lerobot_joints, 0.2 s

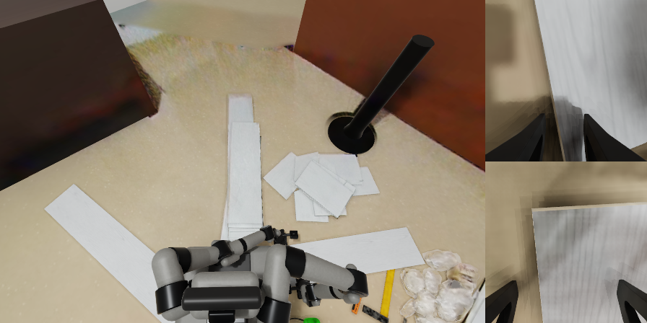R joints -6 85 -88 -99 -23 17 15, 27 -366 20, 21 2 -98, 97 12 21, 74. L joints 4 -31 -56 -38 -34 33 -45, 210 -317 18, -33 -51 -79, -94 8 34, 28. Camera 34 -36 1331, 49 -3 -87, -2 -100 2
{"right_j1.pos": -5.7, "right_j2.pos": 84.9, "right_j3.pos": -88.0, "right_j4.pos": -99.5, "right_j5.pos": -22.5, "right_j6.pos": 17.1, "right_j7.pos": 15.4, "right_grip.pos": 82, "left_j1.pos": 3.6, "left_j2.pos": -31.0, "left_j3.pos": -55.7, "left_j4.pos": -37.5, "left_j5.pos": -33.6, "left_j6.pos": 32.9, "left_j7.pos": -45.1, "left_grip.pos": 31}

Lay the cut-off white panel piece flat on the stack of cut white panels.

{"right_j1.pos": -2.4, "right_j2.pos": 86.1, "right_j3.pos": -84.7, "right_j4.pos": -100.9, "right_j5.pos": -23.7, "right_j6.pos": 17.2, "right_j7.pos": 14.5, "right_grip.pos": 82, "left_j1.pos": 3.7, "left_j2.pos": -31.5, "left_j3.pos": -54.7, "left_j4.pos": -36.1, "left_j5.pos": -34.5, "left_j6.pos": 32.0, "left_j7.pos": -45.7, "left_grip.pos": 31}
